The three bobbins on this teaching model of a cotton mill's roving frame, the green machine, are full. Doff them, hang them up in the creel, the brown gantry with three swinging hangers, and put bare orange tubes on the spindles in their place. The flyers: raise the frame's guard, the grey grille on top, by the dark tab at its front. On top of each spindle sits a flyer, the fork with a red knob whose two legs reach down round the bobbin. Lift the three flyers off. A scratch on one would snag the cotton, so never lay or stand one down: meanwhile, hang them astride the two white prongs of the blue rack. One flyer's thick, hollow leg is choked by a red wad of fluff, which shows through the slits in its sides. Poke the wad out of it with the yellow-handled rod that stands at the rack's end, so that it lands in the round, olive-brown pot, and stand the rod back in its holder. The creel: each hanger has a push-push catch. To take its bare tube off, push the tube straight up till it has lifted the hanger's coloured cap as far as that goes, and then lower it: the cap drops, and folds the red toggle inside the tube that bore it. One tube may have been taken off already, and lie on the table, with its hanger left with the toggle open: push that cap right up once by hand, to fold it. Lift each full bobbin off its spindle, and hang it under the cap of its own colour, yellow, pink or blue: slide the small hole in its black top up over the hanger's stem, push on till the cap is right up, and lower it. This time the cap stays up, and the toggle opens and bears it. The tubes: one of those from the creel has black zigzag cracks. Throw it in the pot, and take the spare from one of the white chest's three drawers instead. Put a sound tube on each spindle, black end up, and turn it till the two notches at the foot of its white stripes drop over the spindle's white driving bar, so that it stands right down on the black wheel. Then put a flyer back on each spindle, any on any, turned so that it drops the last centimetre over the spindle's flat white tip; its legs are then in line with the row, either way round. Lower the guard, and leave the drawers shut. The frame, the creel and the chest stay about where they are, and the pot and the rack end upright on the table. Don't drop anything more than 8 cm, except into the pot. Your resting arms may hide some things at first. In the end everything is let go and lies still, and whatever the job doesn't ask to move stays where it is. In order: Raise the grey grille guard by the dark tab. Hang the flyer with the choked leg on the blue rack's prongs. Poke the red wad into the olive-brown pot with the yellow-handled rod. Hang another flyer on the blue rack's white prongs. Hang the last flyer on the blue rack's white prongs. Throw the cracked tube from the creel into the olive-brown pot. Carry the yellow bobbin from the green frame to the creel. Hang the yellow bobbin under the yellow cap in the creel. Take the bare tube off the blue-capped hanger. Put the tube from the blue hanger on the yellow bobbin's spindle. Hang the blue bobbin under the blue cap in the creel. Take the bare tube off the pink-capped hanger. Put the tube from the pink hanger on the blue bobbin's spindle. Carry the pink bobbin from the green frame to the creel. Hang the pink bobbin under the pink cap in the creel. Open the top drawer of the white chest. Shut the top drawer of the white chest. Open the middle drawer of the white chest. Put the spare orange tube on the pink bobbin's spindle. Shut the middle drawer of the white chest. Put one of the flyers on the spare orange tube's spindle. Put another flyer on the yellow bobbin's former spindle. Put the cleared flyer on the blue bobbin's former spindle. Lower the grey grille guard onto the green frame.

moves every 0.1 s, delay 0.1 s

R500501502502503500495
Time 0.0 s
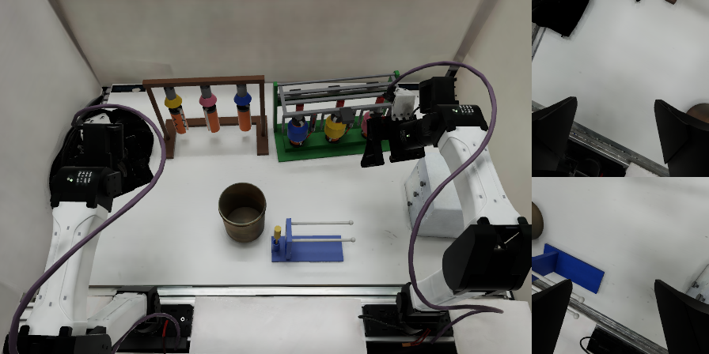C559 R563687374456580540588530537085 L418679354467572561589501546084

R500503505504505500495
R499506510511509499484
R497503516519511499487
R494498523527512499478
R492491531532512499486
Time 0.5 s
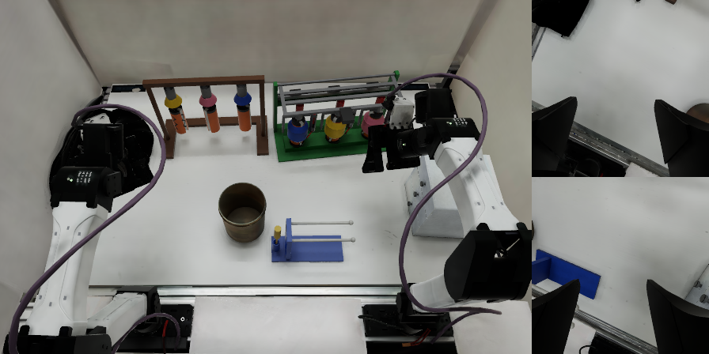C559 R563694372461579548591526531065 L418679354467572561589501546084

R493489537535512499478
R493489539536512499486
R494488539536512499477
R494484539537512499486
R494480539538512500477
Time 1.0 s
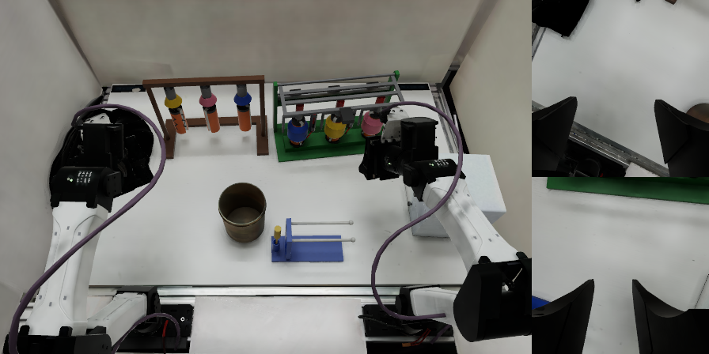C559 R560700379470562572595513528030 L418679354467572561589501546084

R494478538539512500486
R493476536539512501483
R493473535540512501492
R492471533539511502494
R493473531537510502500
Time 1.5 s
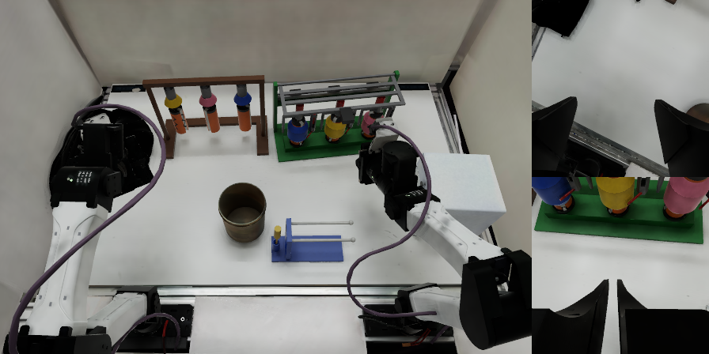C559 R556704387479536591598501522008 L418679354467572561589501546084

R496471524529508503500
R496468520528507503500
R496466517526506503500
R494472514524505502500
R494480511520504502500
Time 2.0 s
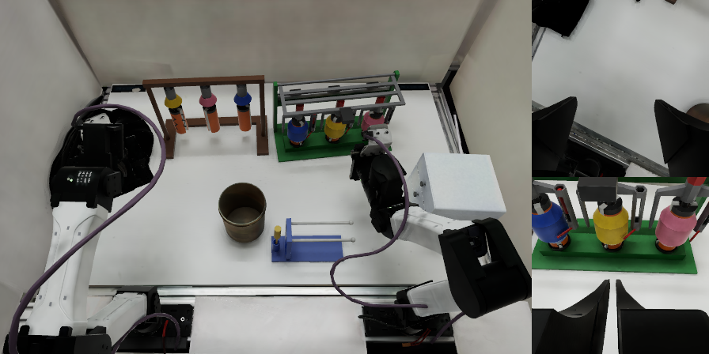C559 R554703393485515598599498515007 L418679354467572561589501546084

R495479509520503502500
R495478507518502503500
R494478505516501503500
R493478504515501504500
R495479502512500503500
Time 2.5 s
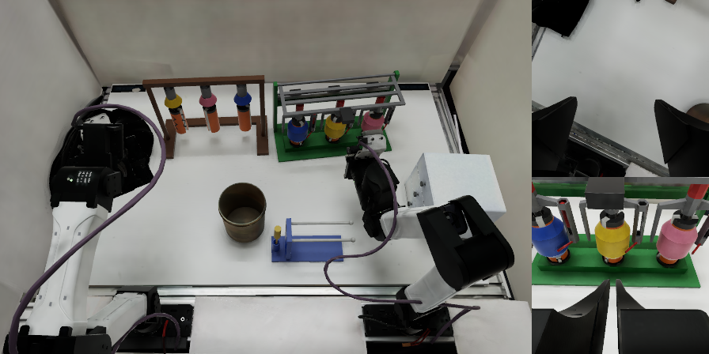C559 R552703396487503599599497513007 L418679354467572561589501546084

R497483501510500502500
R499485499508501502500
R499486499507501501500
R499489499505501501500
R498492499504500501500
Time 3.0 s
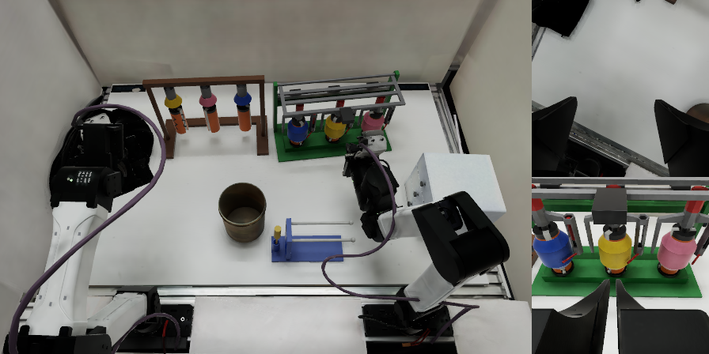C559 R552700396487497599599498513007 L418679354467572561589501546084

R499494500503500501500
R499497500
hold
hold
hold
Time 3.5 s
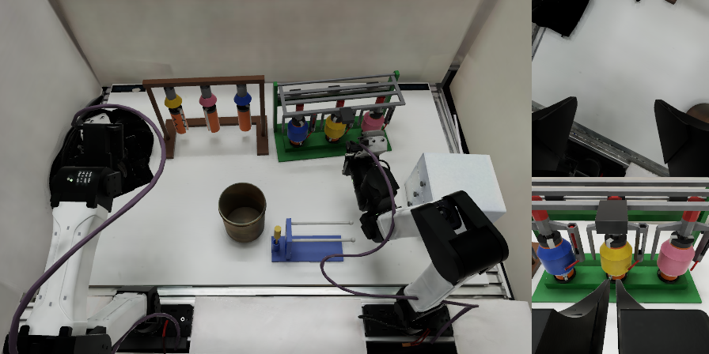C559 R551698396487494599599498513007 L418679354467572561589501546084

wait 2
R499501504
R498501509
R496500518
R495497527
R495492533
R497492533
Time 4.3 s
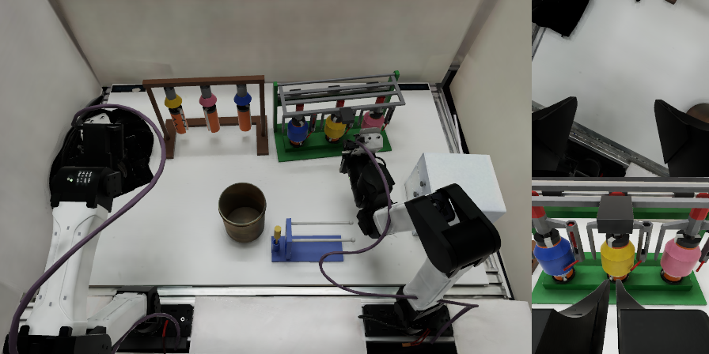C559 R549700401487495599599498513007 L418679354467572561589501546084

R499494527
R501495522
R501497514
R500497510
R500491507
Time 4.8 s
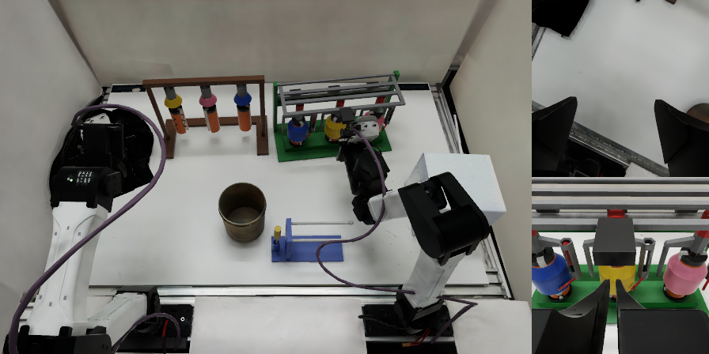C559 R549699407488495599599498512007 L418679354467572561589501546084

R500485506
R500472505
R500460504500499500500
R500445504
R500439505
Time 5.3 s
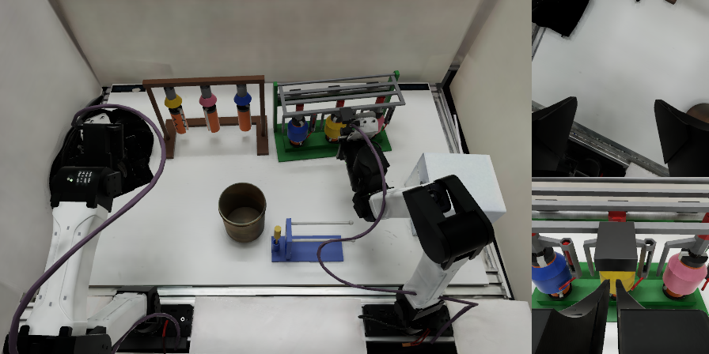C559 R549694408488497599599498512007 L418679354467572561589501546084

R500444508499499500500
R500443512
R499441517
R500441519501498501500
R500445522
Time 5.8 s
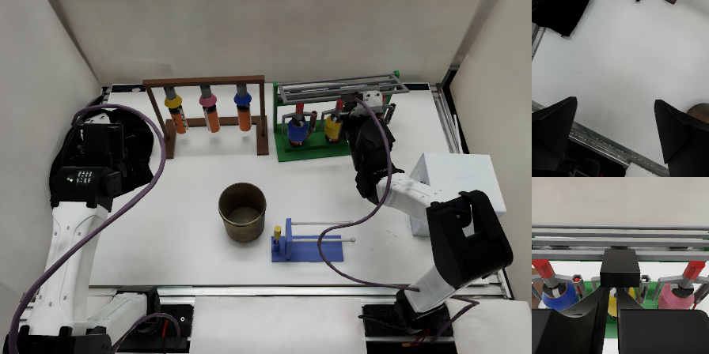C559 R547678412488499599599497512007 L418679354467572561589501546084

R500448524500498501500
R499453528
R498461532498499501500
R498470537497499501500
R498475538497498501500
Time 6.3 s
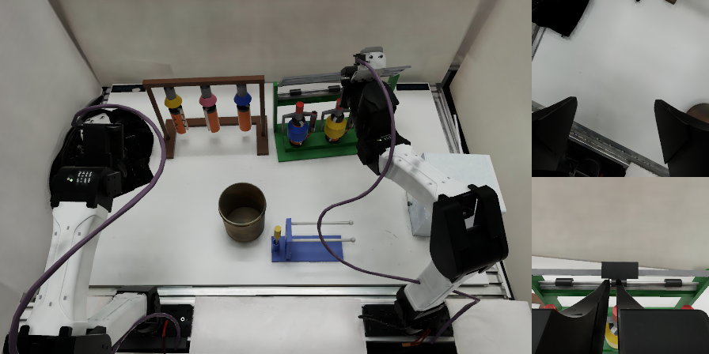C559 R546662424488498599599497512007 L418679354467572561589501546084

R498481539497498500500
R498487536497498500500
R499491528497498501500
R500495523497498501500
R501497519497498501500
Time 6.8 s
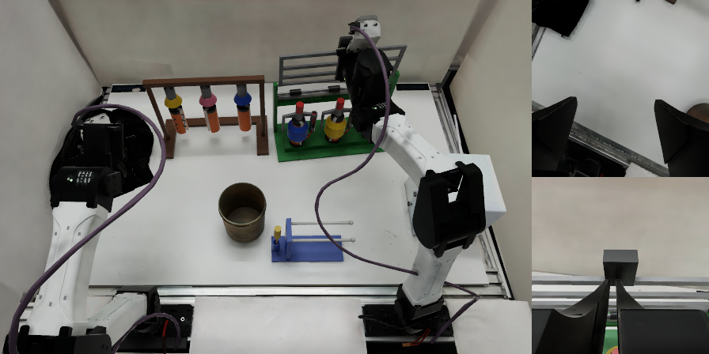C559 R544658437488500599599497512007 L418679354467572561589501546084

R501496518497499501500
R502497516
R502497513
R503497510
R503498509
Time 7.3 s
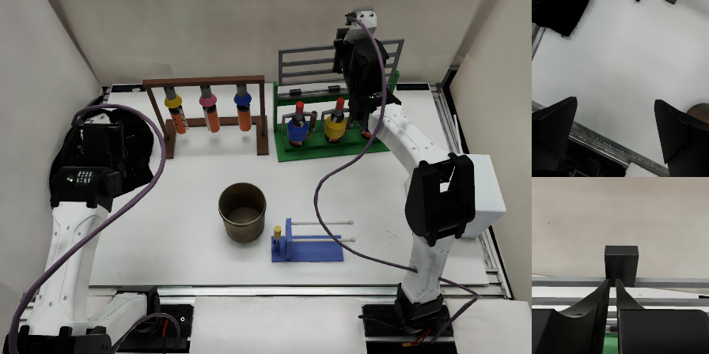C559 R544658442488501599599497512007 L418679354467572561589501546084

R503498510
R503498511
R503498510
R503498507
R504497504
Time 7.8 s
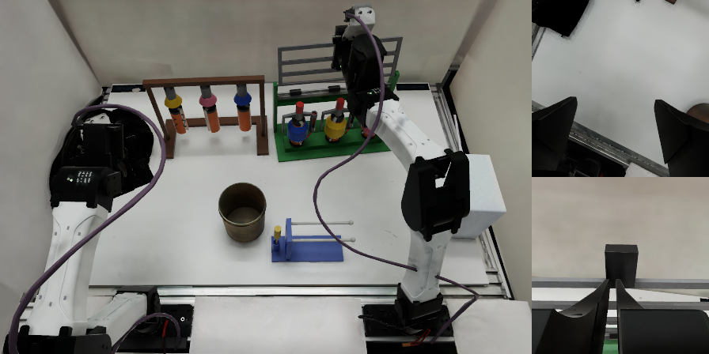C559 R543658445488501599599497512007 L418679354467572561589501546084

R504497503
R504497503
R504496503
R504497502
R503497501
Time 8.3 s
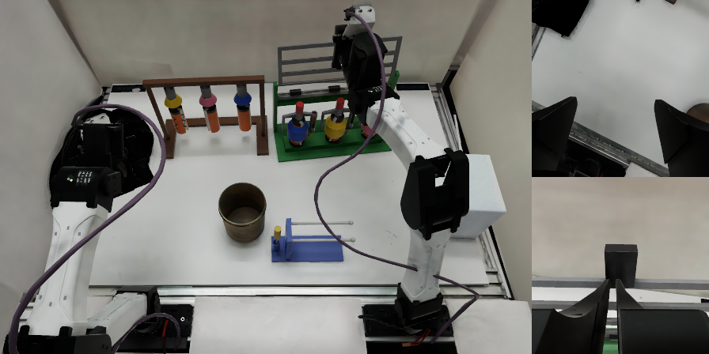C559 R544658446487502599599497513007 L418679354467572561589501546084

R502498500
R499498500
R499498500
R499498500
R499498499
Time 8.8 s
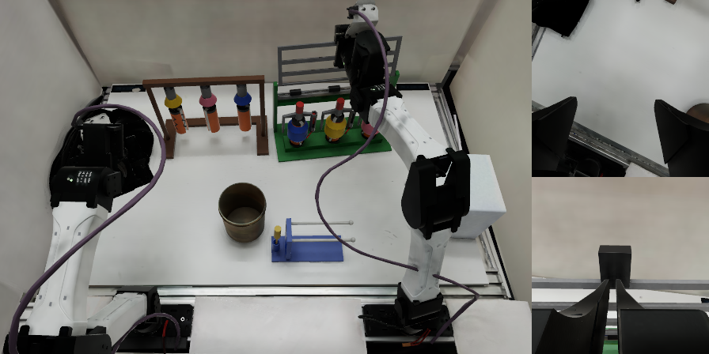C559 R545658446487503599599498513007 L418679354467572561589501546084

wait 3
R501499493
R502500487
R504502475500502500500
R506501463500503500500
R499496459501504500506
R488489460503505501506
R476493465502504501517
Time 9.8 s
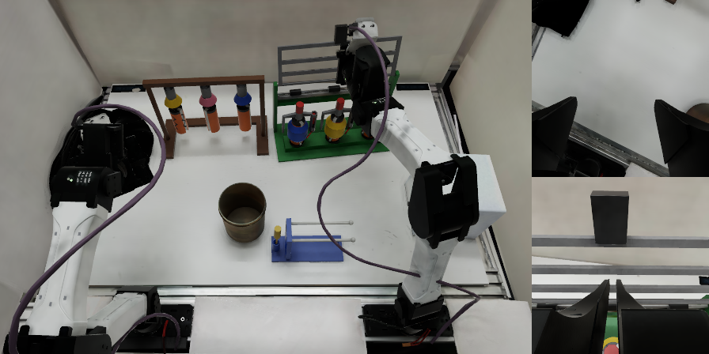C559 R545666437489510599599497512011 L418679354467572561589501546084

R472506468499504501513
R477516472496504501509
R482518470493505501519
R483515466492504501519
R486510466492504501513
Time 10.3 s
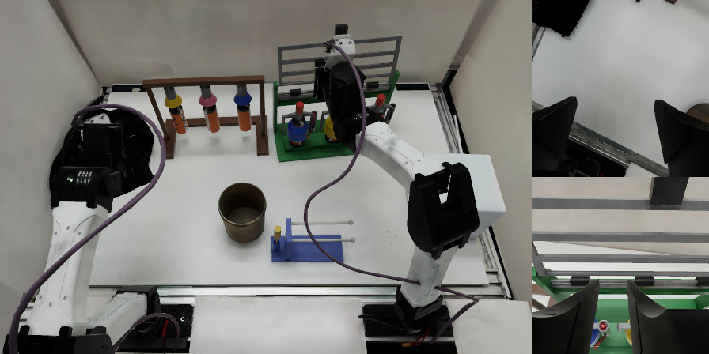C559 R533673427489517598599497512042 L418679354467572561589501546084

R484514466492503500505
R485518470493502500500
R487524473493502500500
R492521479494502499500
R496516484496502499500
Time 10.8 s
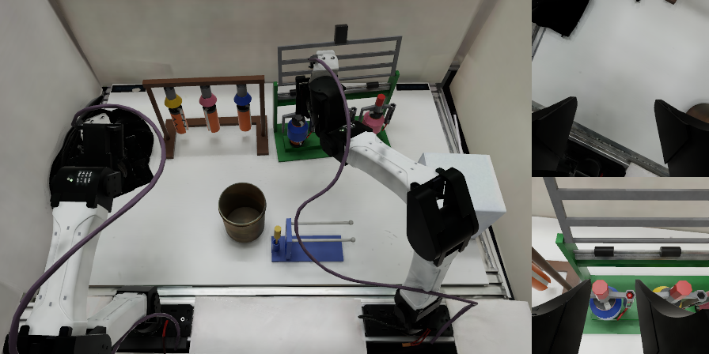C559 R524680419487526596599499513045 L418679354467572561589501546084

R498513488498502499500
R498516489498502499500
R497516490
R497512492499501500500
R498510494
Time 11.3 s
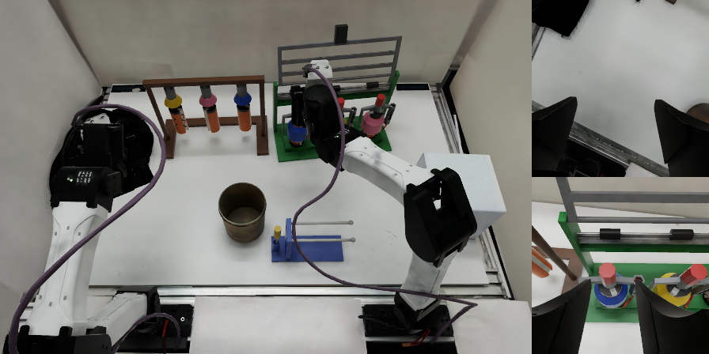C559 R522684416487529595599499514045 L418679354467572561589501546084

R498510495
R498512496500501499500
R497514496
R497515496
R498514496
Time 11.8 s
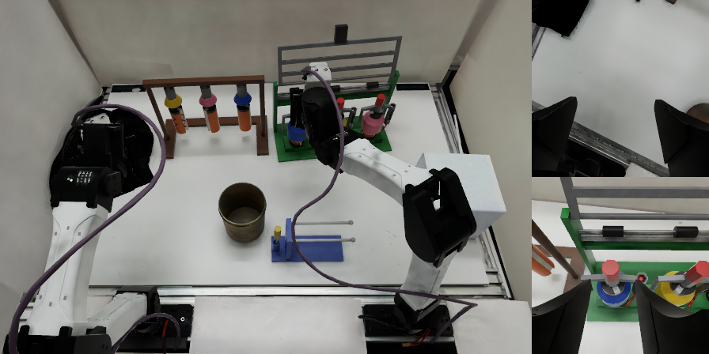C559 R522685416487528595599500514045 L418679354467572561589501546084

R499512496
R500510496
R500509496
R500509496
R500508497
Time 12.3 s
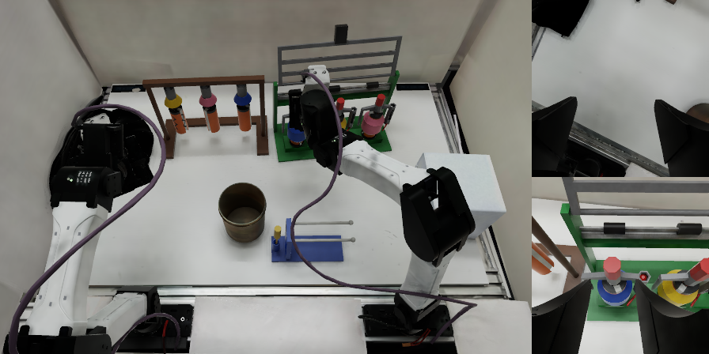C559 R521688415487529595599499514045 L418679354467572561589501546084

R501504499
hold
hold
hold
hold
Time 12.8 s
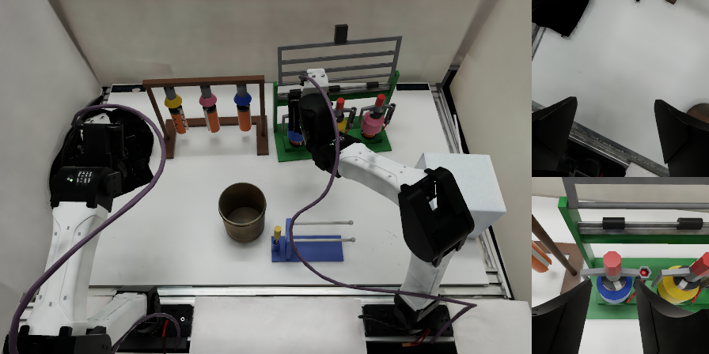C559 R521688415488528595599498513045 L418679354467572561589501546084

hold
R499501504
R498502509499499500500
R496503517
R496499523
R495491521
R497490518
